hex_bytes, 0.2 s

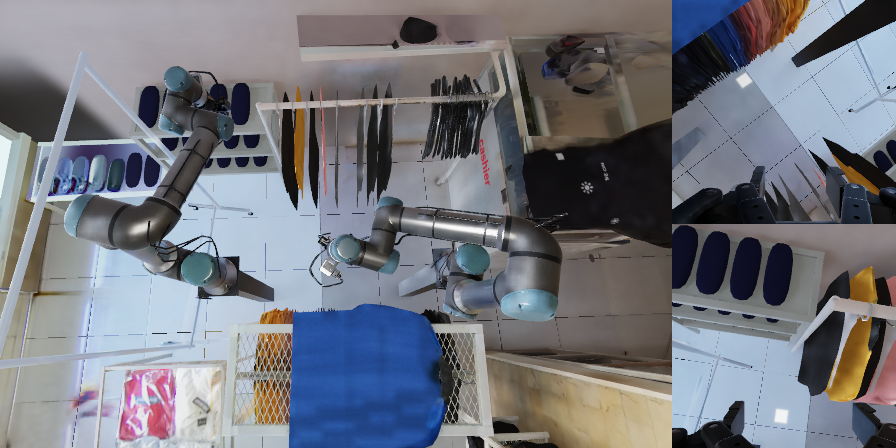R -459 1231 766, 5 98 20, 98 -9 17, 88. L -7 1275 246, -12 98 16, -81 -19 55, 53. Camera 1492, 0 96 26, 100 0 0

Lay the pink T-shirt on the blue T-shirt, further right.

8008008008008008000007F08428117FC7FC7F2654
